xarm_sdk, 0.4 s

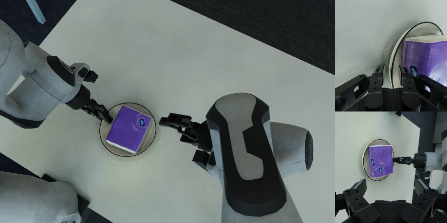R 328 30 217, -9 76 -64, -8 64 77, 85. L 301 268 30, 3 -55 -84, 4 -83 55, 26. Camera 145 -58 924, 29 17 -94, 50 -87 0
right.set_servo_cartesian([327.9, 30.1, 216.9, 130.1, -0.2, -173.1])
right.set_gripper_position(850)
left.set_servo_cartesian([301.5, 268.3, 30.0, 146.7, -0.2, 3.2])
left.set_gripper_position(259)

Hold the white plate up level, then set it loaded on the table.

left.set_servo_cartesian([302.2, 292.0, 60.3, 146.7, 0.6, 3.1])
left.set_gripper_position(274)
